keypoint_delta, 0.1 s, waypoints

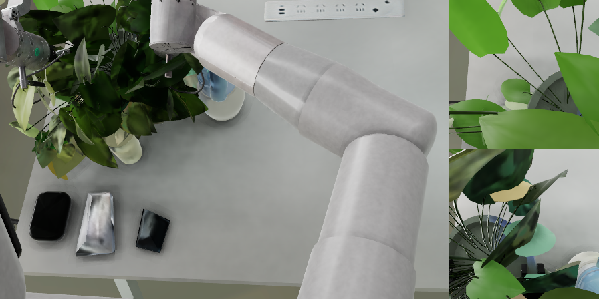R -203 721 581, -27 85 45, 96 29 3, 14. L -363 724 579, 16 88 45, 99 -17 -1, 13. Camera 857, -11 88 47, 99 13 0

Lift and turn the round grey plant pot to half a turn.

R503508508511506495485497496 L504507492484501504510497502
